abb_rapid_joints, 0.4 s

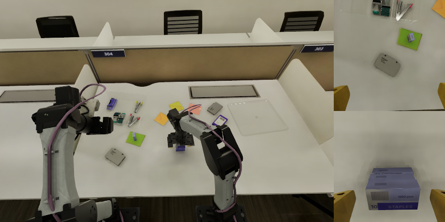R joints 26 113 79 -56 0 23, 324 -76 46, 1 -1 -100, 5 -100 1, 80. L joints 12 78 98 -83 7 10, 277 271 314, 45 -2 -89, 0 -100 3, 91. Camera -82 -7 858, 62 0 -78, -2 -100 -2
T_ROB_R: MoveAbsJ [25.7,113.1,78.7,-55.5,0.4,22.8], vmax, fine, tool0;
T_ROB_R: g_MoveTo 80.1;
T_ROB_L: MoveAbsJ [12.1,77.8,97.5,-83.5,6.7,10.2], vmax, fine, tool0;
T_ROB_L: g_MoveTo 90.7;

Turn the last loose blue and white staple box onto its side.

T_ROB_R: MoveAbsJ [25.6,109.3,81.0,-60.8,1.9,24.4], vmax, fine, tool0;
T_ROB_R: g_MoveTo 80.6;
T_ROB_L: g_MoveTo 91.1;
